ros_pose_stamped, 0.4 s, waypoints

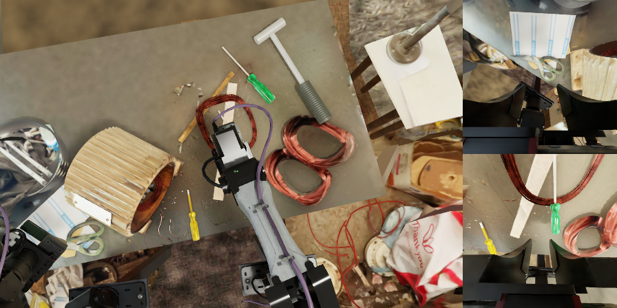R 274 -162 63, 22 1 -98, 22 -97 3, 40. L 150 310 143, 26 25 -93, 65 -76 -2, 73. Camera 219 -134 923, 14 -1 -99, -14 -99 0
right_pose: {position: {x: 0.2737, y: -0.1620, z: 0.0628}, orientation: {x: 0.988, y: 0.113, z: 0.109, w: 0.005}}
right_gripper: {position: 0.0398}
left_pose: {position: {x: 0.1504, y: 0.3099, z: 0.1427}, orientation: {x: -0.921, y: -0.342, z: -0.171, w: 0.073}}
left_gripper: {position: 0.0730}

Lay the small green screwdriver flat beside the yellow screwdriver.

right_pose: {position: {x: 0.3163, y: -0.1912, z: 0.0678}, orientation: {x: 0.976, y: 0.179, z: 0.122, w: -0.021}}
right_gripper: {position: 0.0401}
left_pose: {position: {x: 0.1507, y: 0.3092, z: 0.1445}, orientation: {x: -0.923, y: -0.338, z: -0.172, w: 0.065}}
left_gripper: {position: 0.0738}
